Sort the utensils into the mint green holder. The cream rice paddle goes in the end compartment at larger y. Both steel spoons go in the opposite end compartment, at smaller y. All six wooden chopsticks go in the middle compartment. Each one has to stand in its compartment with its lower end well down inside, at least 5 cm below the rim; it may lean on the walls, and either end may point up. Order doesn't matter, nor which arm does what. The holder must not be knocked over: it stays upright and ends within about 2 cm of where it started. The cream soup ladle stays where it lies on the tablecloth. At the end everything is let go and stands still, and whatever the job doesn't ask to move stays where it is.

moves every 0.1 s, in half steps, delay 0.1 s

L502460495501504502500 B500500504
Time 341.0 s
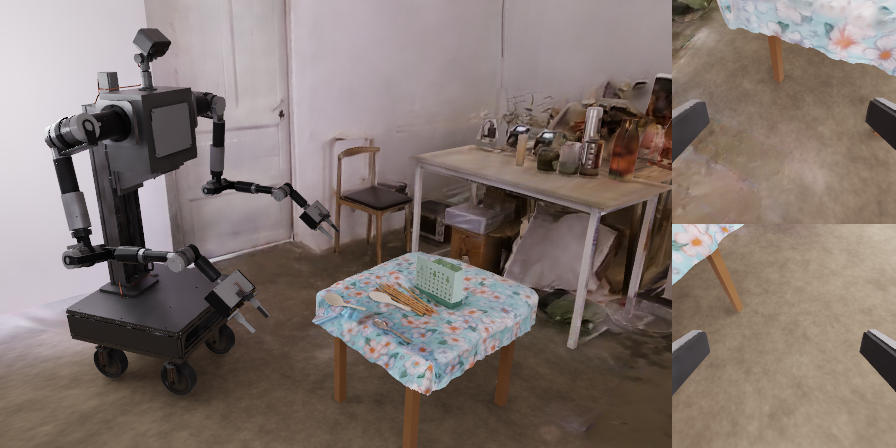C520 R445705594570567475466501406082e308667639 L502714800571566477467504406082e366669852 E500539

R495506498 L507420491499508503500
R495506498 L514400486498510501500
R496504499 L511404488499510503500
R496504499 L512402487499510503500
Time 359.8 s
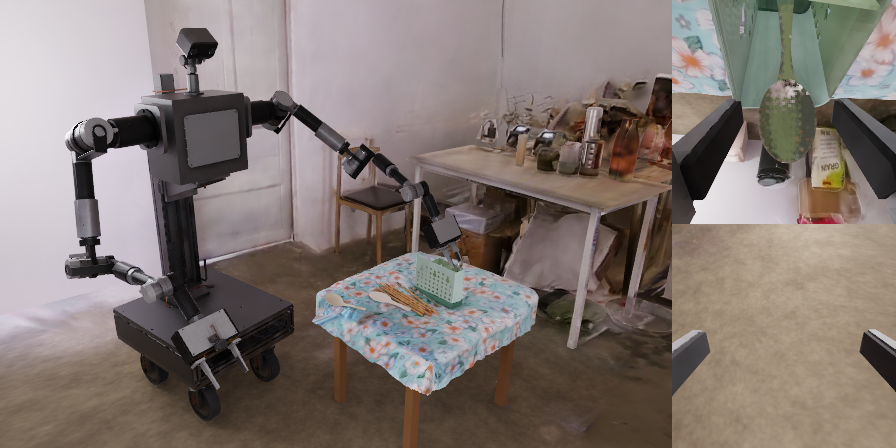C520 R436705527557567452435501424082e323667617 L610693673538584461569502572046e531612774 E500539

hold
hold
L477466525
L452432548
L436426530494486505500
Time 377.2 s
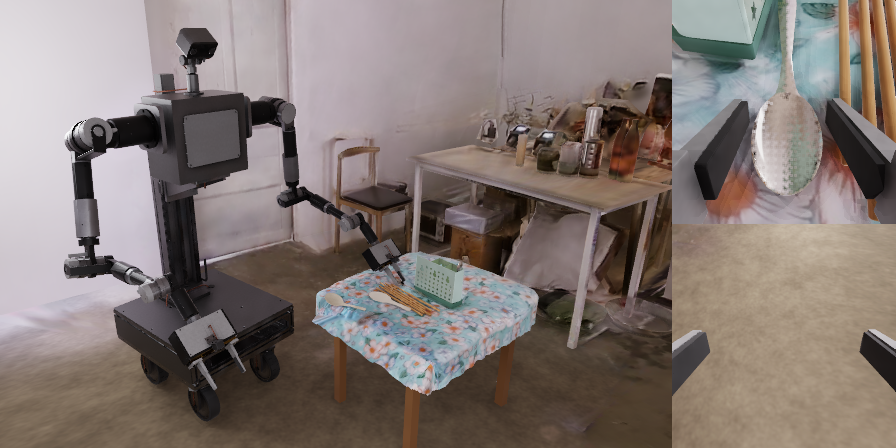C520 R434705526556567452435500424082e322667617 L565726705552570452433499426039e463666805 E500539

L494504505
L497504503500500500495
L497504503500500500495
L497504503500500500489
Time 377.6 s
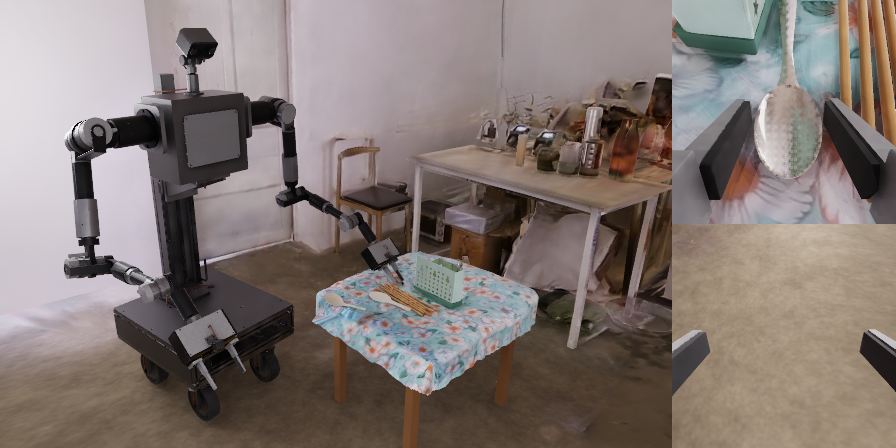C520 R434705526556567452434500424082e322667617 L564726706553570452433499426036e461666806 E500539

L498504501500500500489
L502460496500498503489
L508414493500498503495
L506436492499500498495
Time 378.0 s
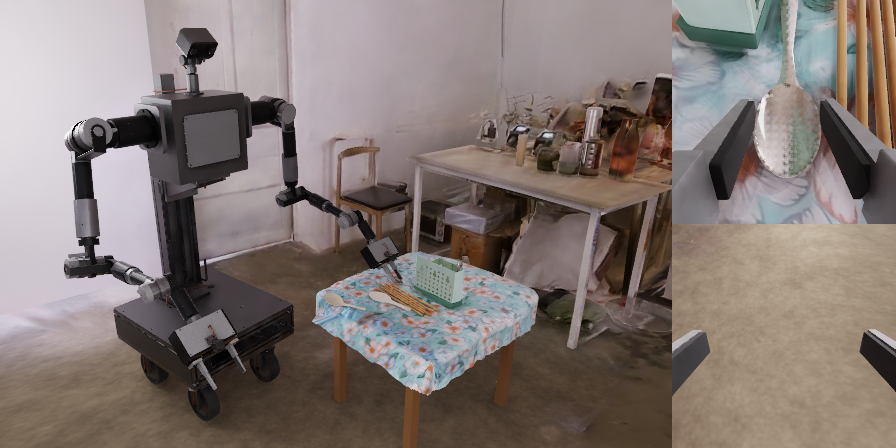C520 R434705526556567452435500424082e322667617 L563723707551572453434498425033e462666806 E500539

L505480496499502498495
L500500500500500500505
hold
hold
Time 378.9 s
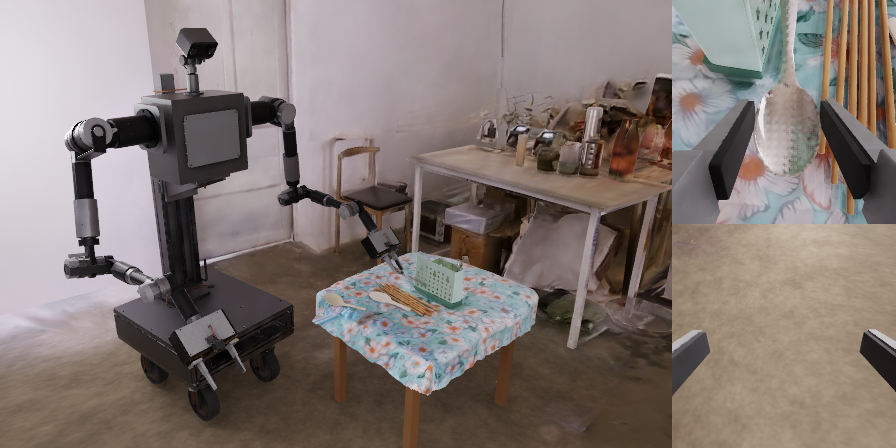C520 R434705526556567452435500424082e322667617 L563712706552572453434498425033e466665807 E500539

L527400467518526487500
L543400464521528485500
L550404460521530487500
L558408461521530487500
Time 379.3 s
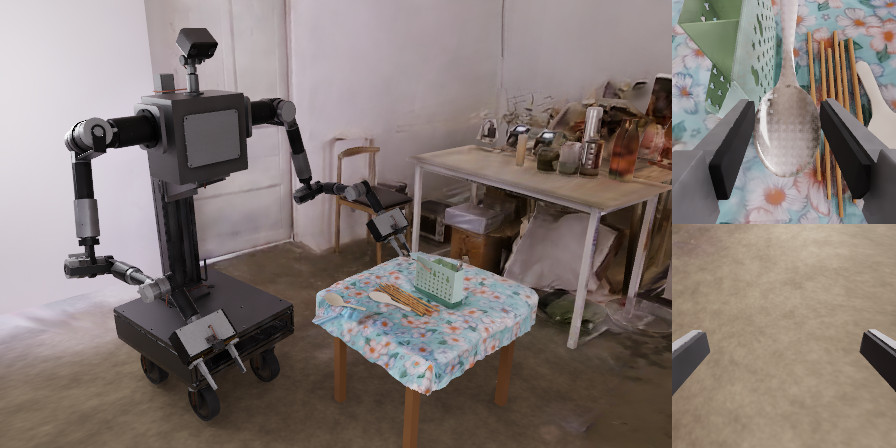C520 R434705526556567452435500424082e322667617 L569692698548574453422512438033e484659804 E500539

L564410461521528485500
L564414458520528486500
L566416457518530487500
L570418459520530486500
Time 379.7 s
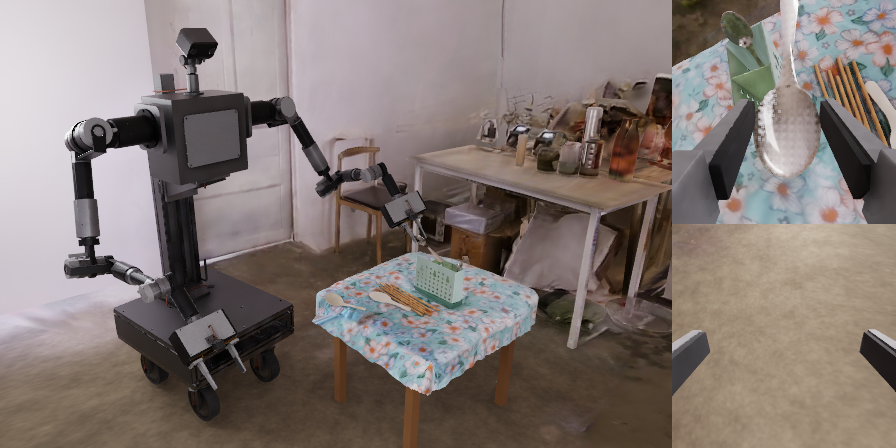C520 R434705526556567452435500424082e322667617 L581674690545577454412528460033e507645798 E500539

L573420459520530486500
L574422457518530487500
L577424458518530487500
L576426456518530487500
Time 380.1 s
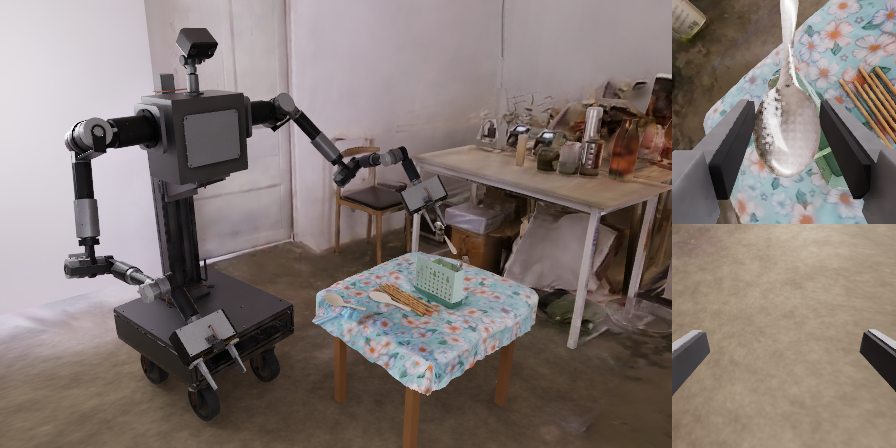C520 R434705526556567452435500424082e322667617 L596660681541580456409540487033e523628788 E500539

L576426456516530489500
L543454471526552475500
L512482490536574462500
L500498500539578459500
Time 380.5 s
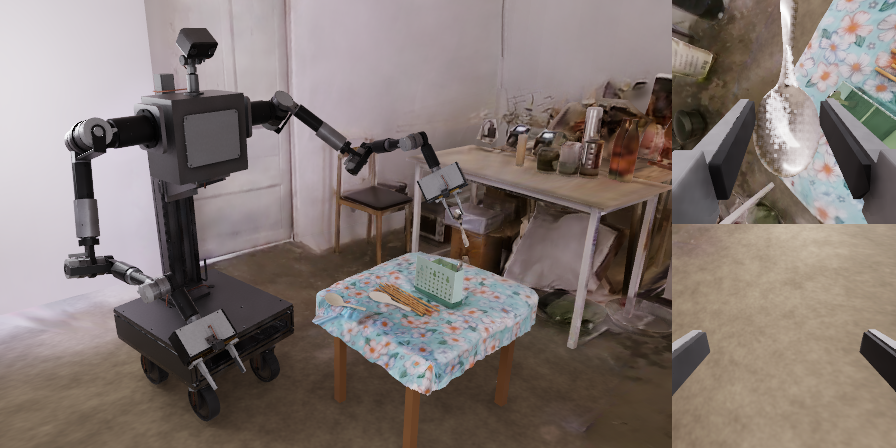C520 R434705526556567452435500424082e322667617 L607648674539581456420553527033e532612779 E500539

L502502506537578457500
L503498503537578457500
L503500503539578456500
L501498502539578456500
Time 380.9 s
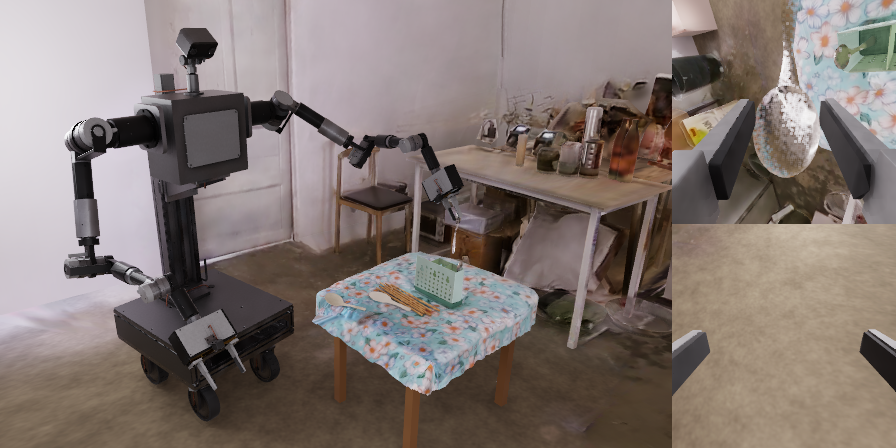C520 R434705526556567452435500424082e322667617 L607649675538582457472555579033e536605783 E500539

L501498502539578459500
L501498502539578459500
L501498502537578457500
L501498502537578457500
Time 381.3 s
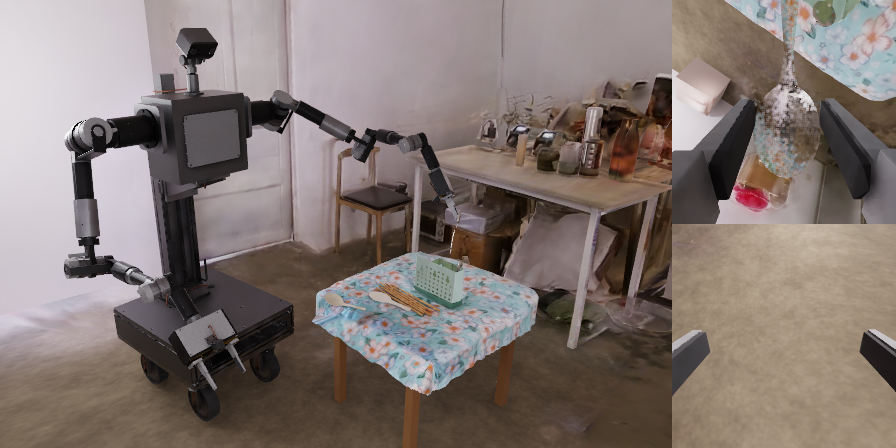C520 R434705526556567452435500424082e322667617 L607649674538582457540527588033e538598785 E500539

L501498502537578457500
L501498502522544476500e500500500
L501500502505508496500e497512497
L502498499
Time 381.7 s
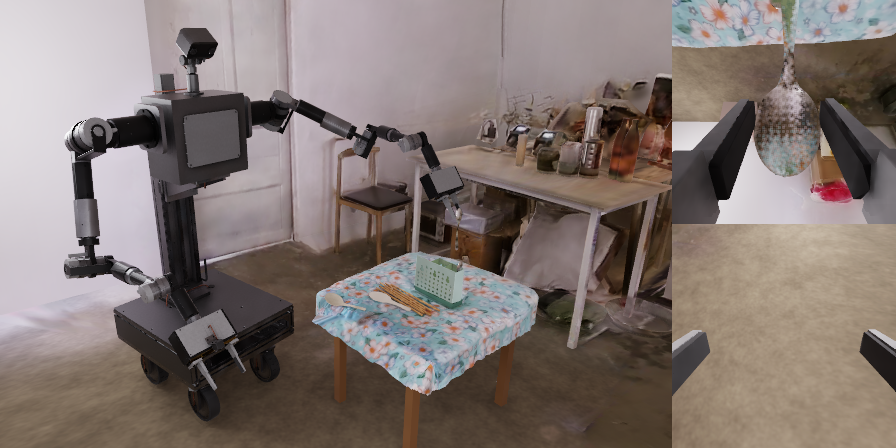C520 R434705526556567452435500424082e322667617 L608648675539582457576498566033e539594787 E500539

hold
hold
hold
L500512500
L499524498
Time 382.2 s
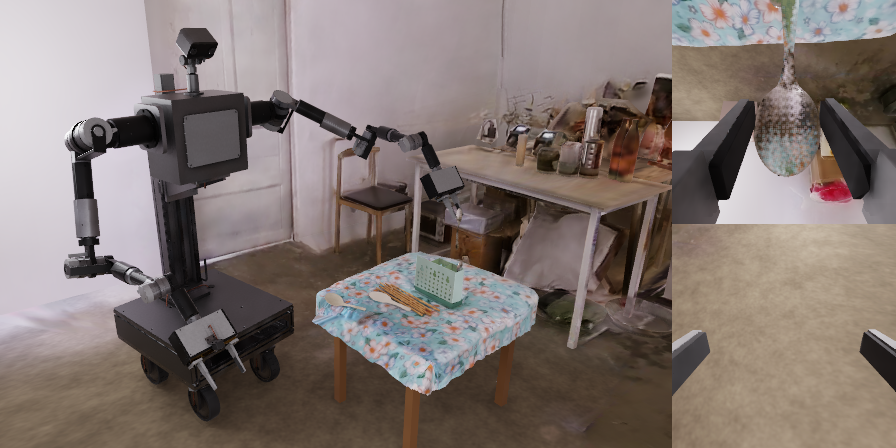C520 R434705526556567452435500424082e322667617 L608648675539582457576498565033e539595787 E500539

L499530498
L500530500
L500530500
L500530500
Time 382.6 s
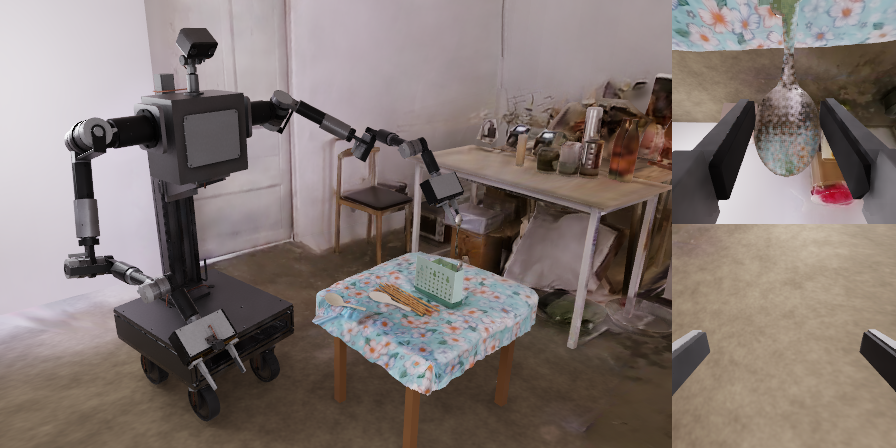C520 R434705526556567452435500424082e322667617 L608654675539582457576499565033e538598786 E500539

L498530501
L498522501
L500522500
L500526500
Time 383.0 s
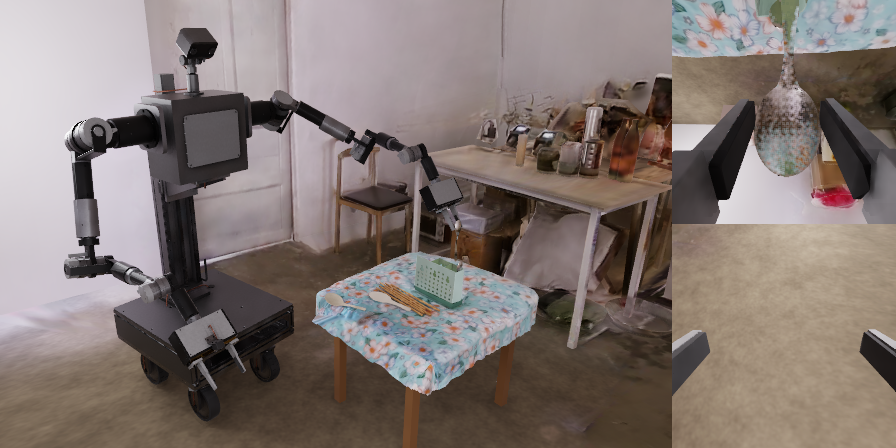C520 R434705526556567452435500424082e322667617 L608659675539582457576499565033e537600786 E500539

L497530500
L499530498
L500530500
L500530500500498500500
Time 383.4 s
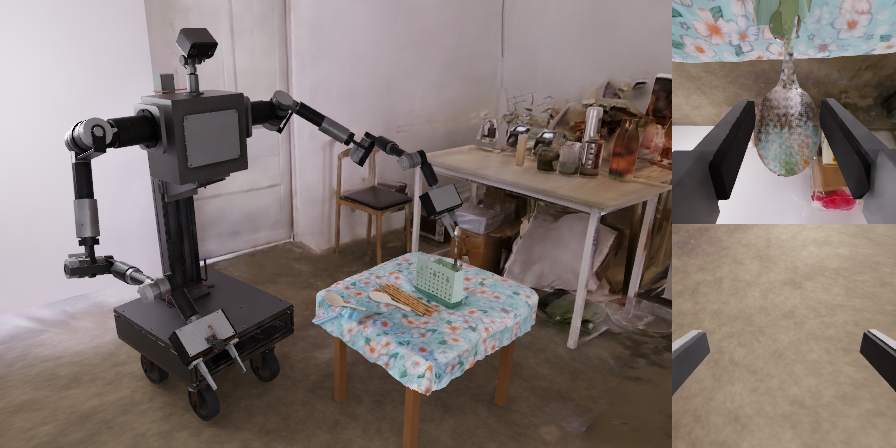C520 R434705526556567452435500424082e322667617 L608665675539582457576499565033e537602786 E500539

L500530500
L498524501
L498522501
L500526500
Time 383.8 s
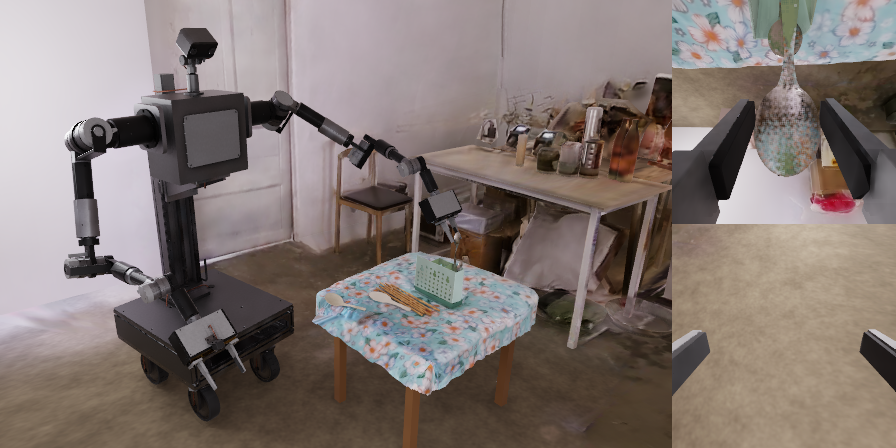C520 R434705526556567452435500424082e322667617 L608670675539581457575498566033e536605785 E500539

L500530500
L500530500
L500528500
L497528500
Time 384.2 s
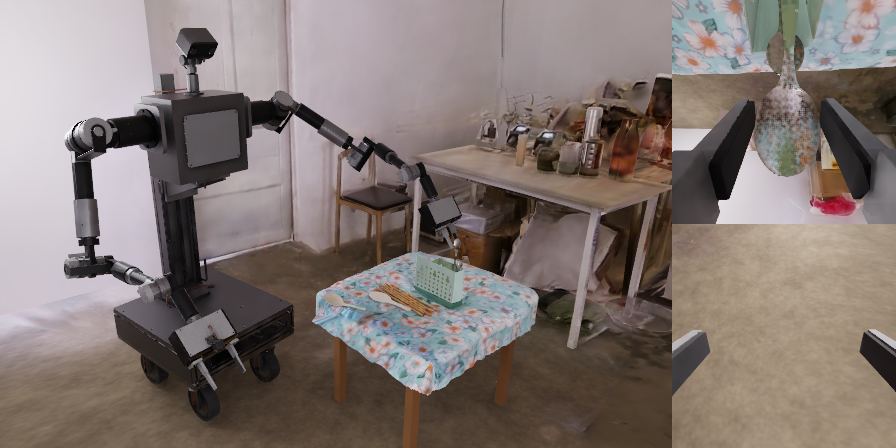C520 R434705526556567452435500424082e322667617 L608676675539581457575499566033e535607785 E500539

L497528500
L500524500
L500522500500498500500
L500520500
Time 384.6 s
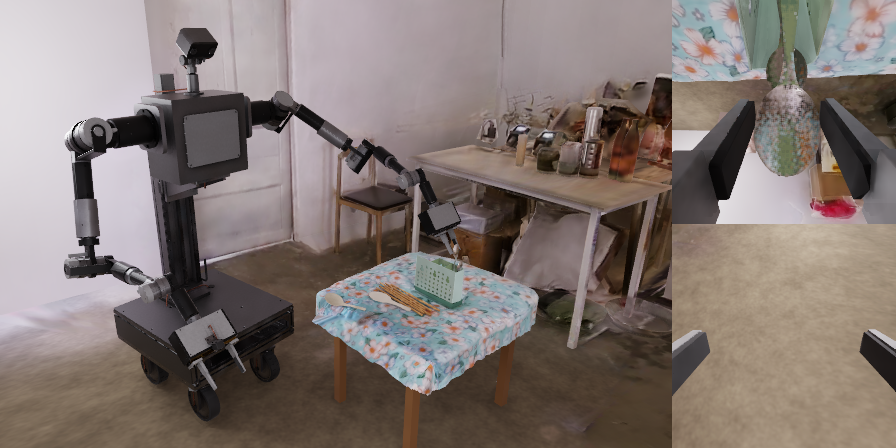C520 R434705526556567452435500424082e322667617 L608682675539581457575499566033e534610784 E500539

L497520500
L500518500
L500516500
L500514500
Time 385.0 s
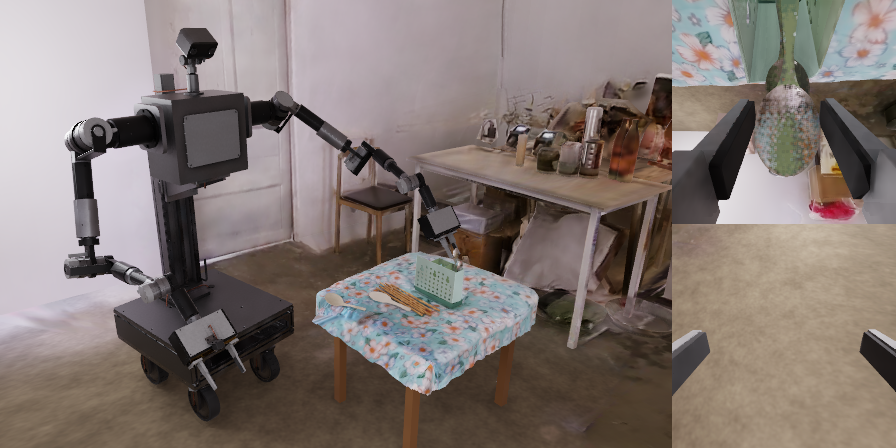C520 R434705526556567452435500424082e322667617 L608685675540581458574499567033e533611783 E500539

L500512500
L500512500
L500510500
L498510501
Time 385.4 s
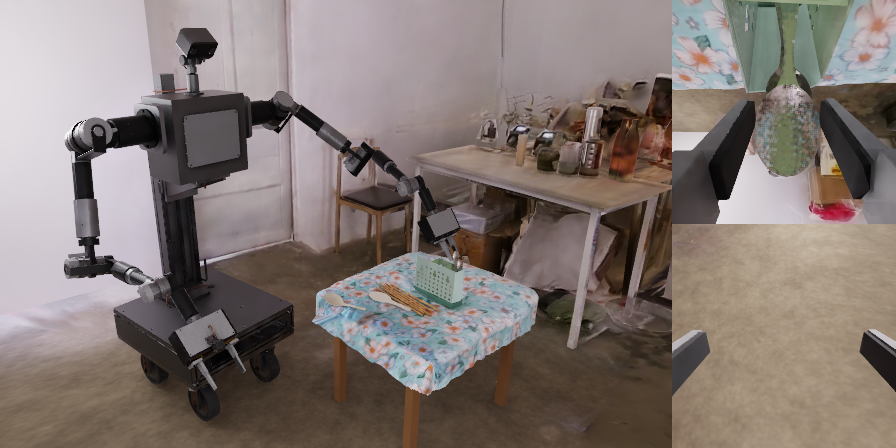C520 R434705526556567452435500424082e322667617 L608688675540581458574499567033e533612782 E500539

L498510501
L500508500
L500508500
L500508500
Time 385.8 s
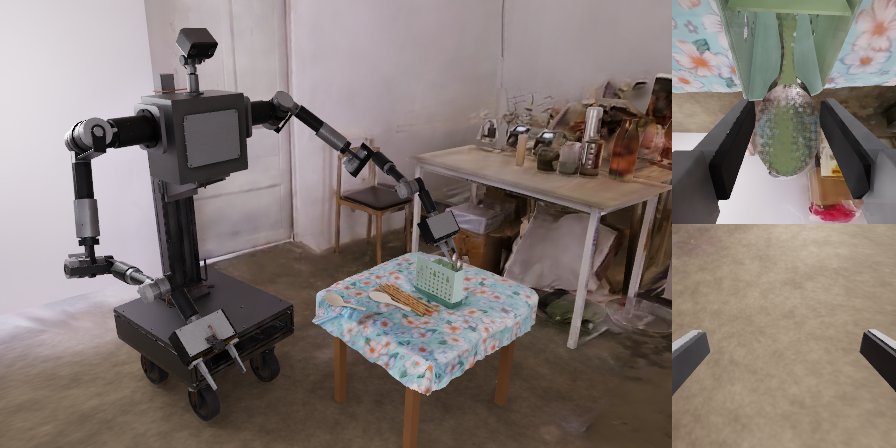C520 R434705526556567452435500424082e322667617 L608690675540581458574499567033e532613782 E500539

L500508500
L500508500
L500508500
L500508500
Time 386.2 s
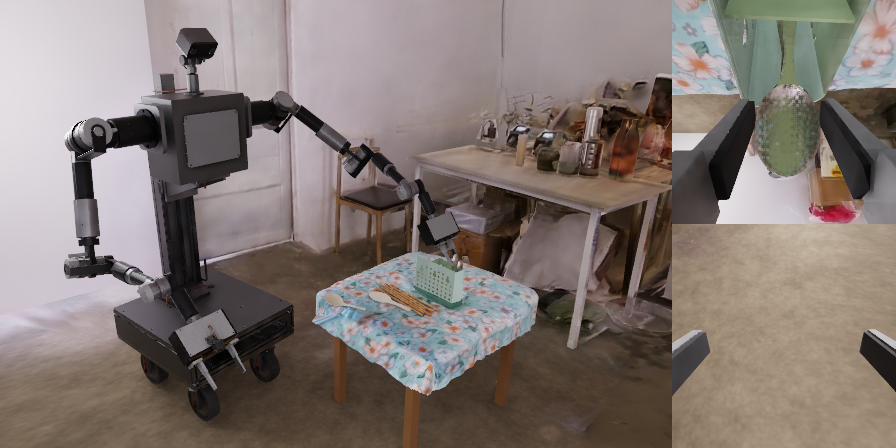C520 R434705526556567452435500424082e322667617 L608691675540581458574499567033e532614782 E500539

L500510500
L500506500
hold
hold
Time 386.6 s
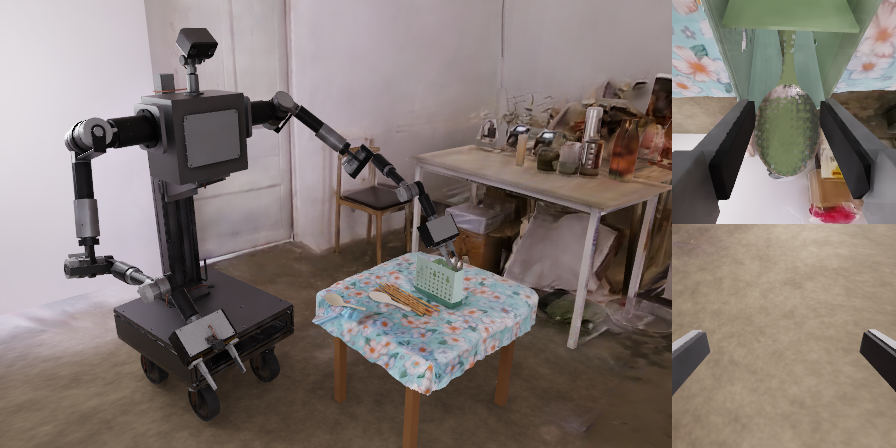C520 R434705526556567452435500424082e322667617 L608693675540581458574499567033e532614781 E500539

hold
hold
L500500500498498501514
L500500500498498501513
hold
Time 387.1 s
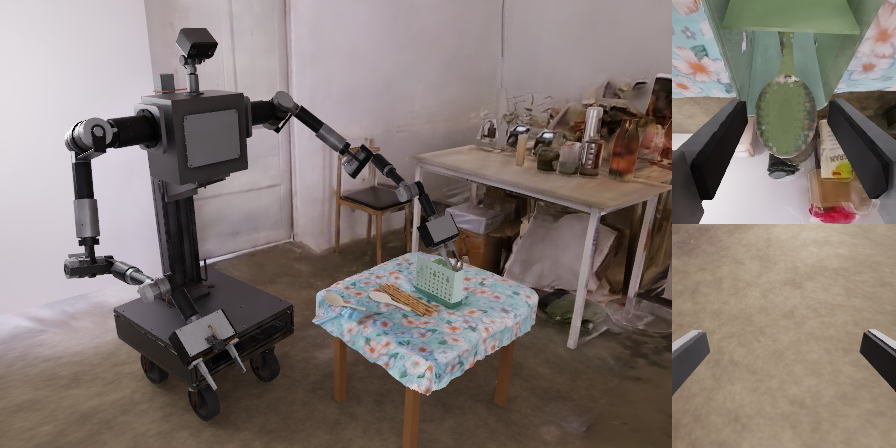C520 R434705526556567452435500424082e322667617 L608693675540581458574499567044e532614781 E500539

hold
hold
hold
L477466525
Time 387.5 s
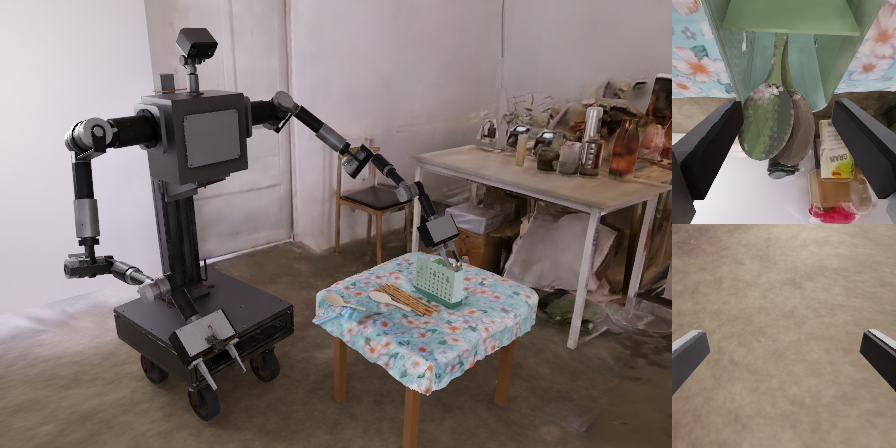C520 R434705526556567452435500424082e322667617 L608693675540581458574499567046e532614783 E500539

L454432550
L437424531495488507500
L422428496488474513500
L414426476483470514500e486524512
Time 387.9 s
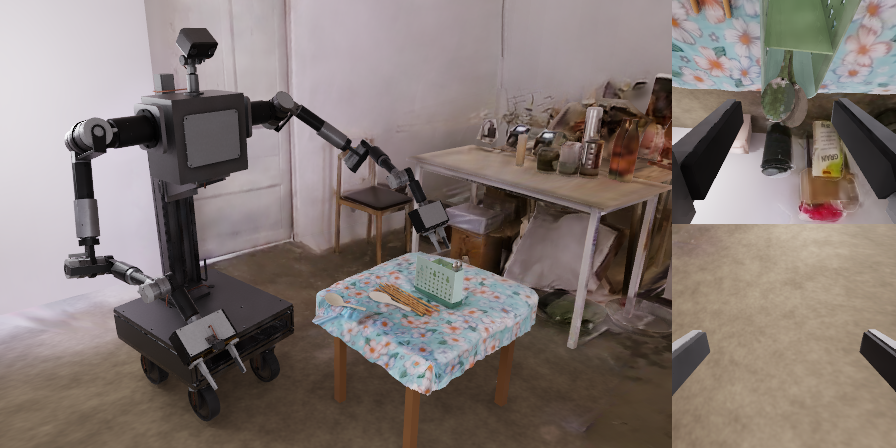C520 R435705526556567452435500424082e322667617 L597680681540582458568504573046e532612794 E500539

L414428479485470516500e486528502
L450460485472446529489
L486490493460422542489
L497504500458416546500
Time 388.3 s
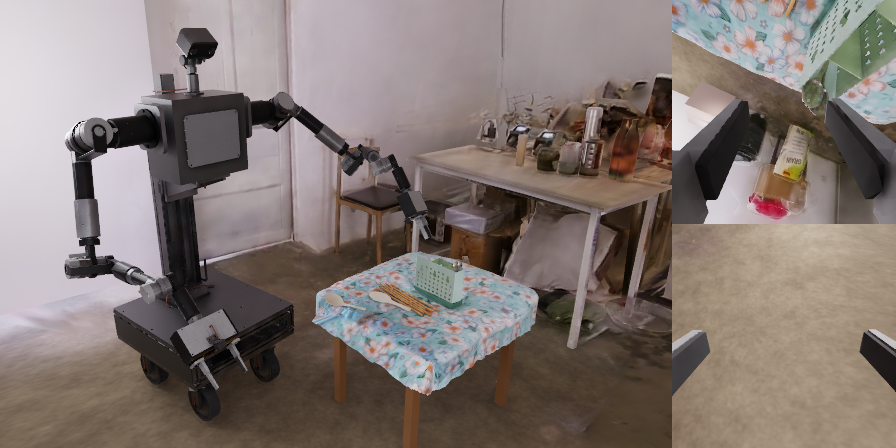C520 R435705526557567452435500424082e322667617 L584669678540581458534529589038e529619794 E500539

L499502498457416545500
L497502497457414545500
L496502498458414546500
L495502497458416546500
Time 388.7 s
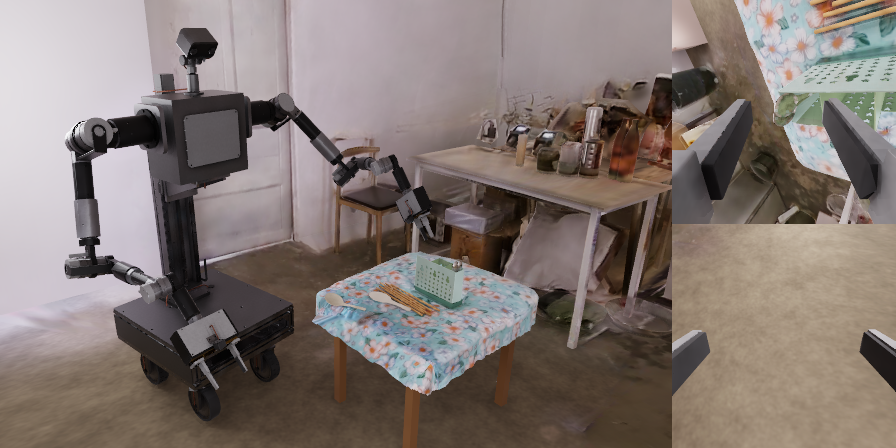C520 R435705526557567452435500424082e322667617 L584669678540581458461557573036e521631788 E500539

L497500497457414545500
L497502497457414545500
L496502495458416546500e450542448
L496502495475454526500e474520472
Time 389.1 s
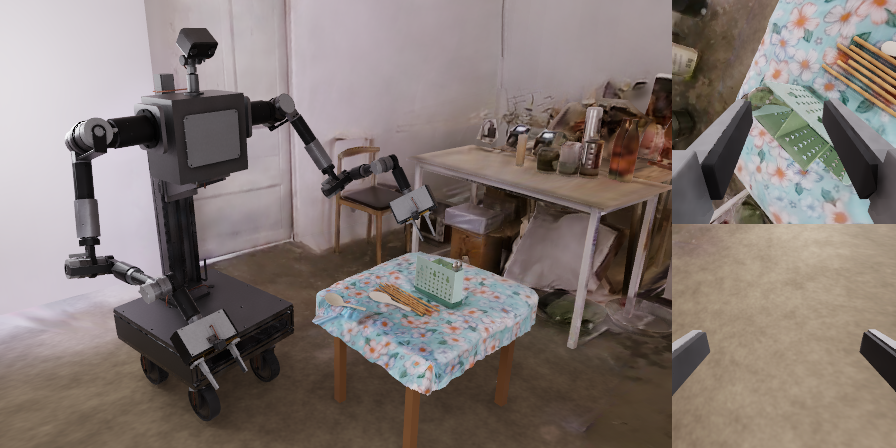C520 R435705526557567452435500424082e322667617 L584669678540581458413548511036e511642779 E500539

L499500498494490505500
hold
hold
hold
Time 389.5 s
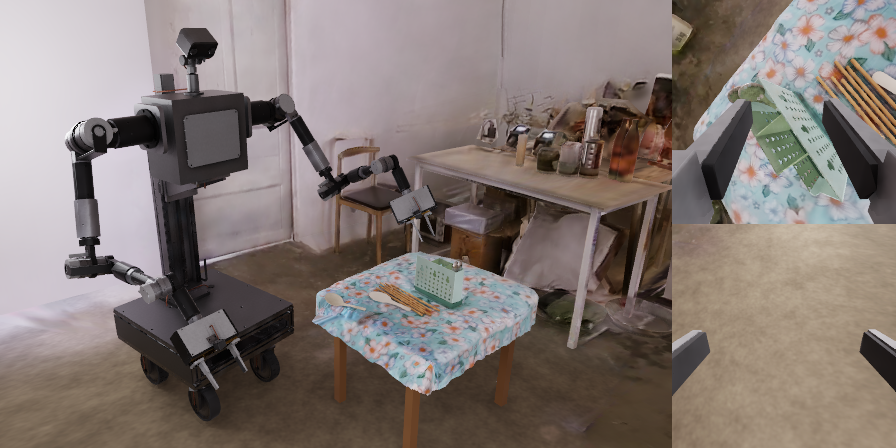C520 R435705526557567452435500424082e322667617 L583669677540581457409542497036e507645776 E500539

L497510500498498501500e495506504
L490538501493490504500e478520514
L478576508487480506500e454540526
L463608515482474510500e431556540
L447628521478470514500e415560548
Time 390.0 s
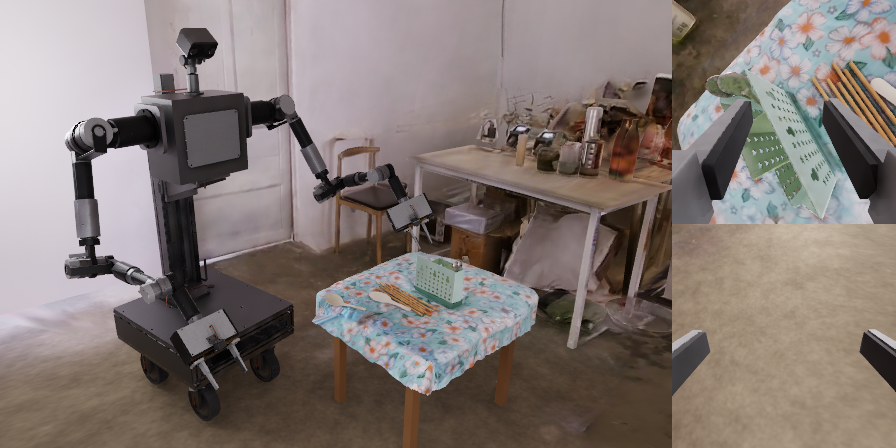C520 R435705526557567452435500424082e322667617 L581679678542579455409539483036e501650780 E500539

L434636530475466516500e403560559
L420636539475466516500e393554565
L413626543475470516500e391546566
L411610544475474516500e397534564
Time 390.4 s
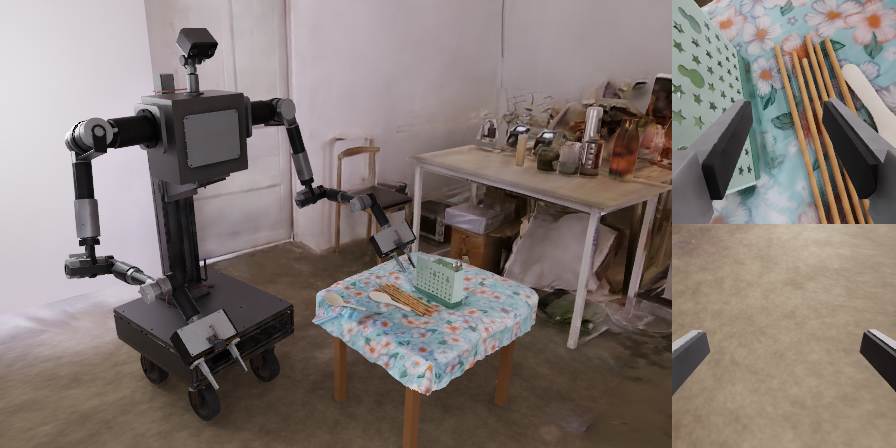C520 R435705526557567452435500424082e322667617 L567706683546574451414523454036e481662792 E500539

L418590543479478515500e409522556
L433566536486484512500e431514543
L458538522492492506500e458506525
L484516509e483502511
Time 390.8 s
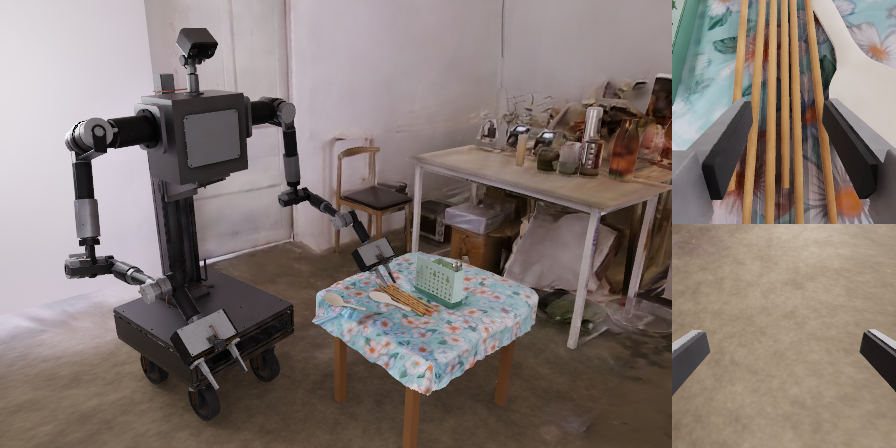C520 R435705526557567452435500424082e322667617 L553722691546571447420508440036e465666802 E500539

L497502503
hold
hold
hold
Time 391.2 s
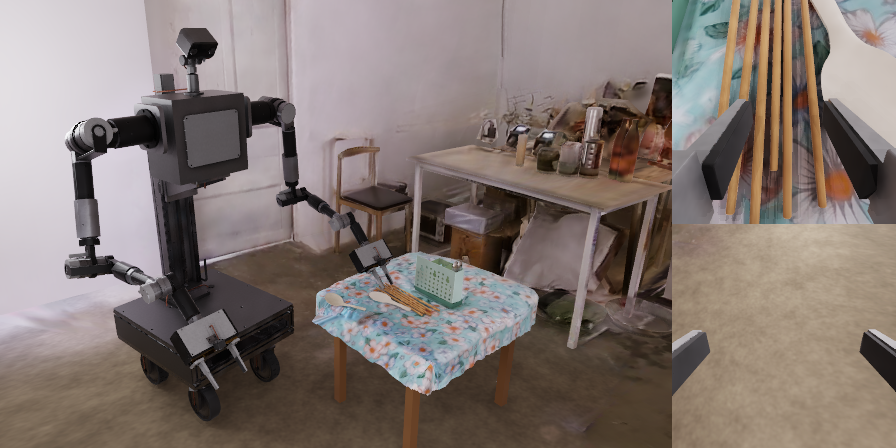C520 R435705526557567452435500424082e322667617 L551723692546571447420507440036e463667803 E500539

hold
L502504499500498500490
L505506496498498501490
L503506495
L503502497
